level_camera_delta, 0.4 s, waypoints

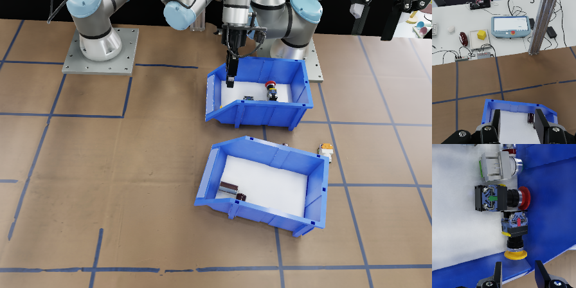R 91 675 616, -1 84 -54, -1 -54 -84, 37. L 240 247 336, -12 76 -63, -99 -2 17, 41. Camera 805, 6 87 50, 100 -7 0

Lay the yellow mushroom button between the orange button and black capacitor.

R499557462500501500496 L500500500500500500499
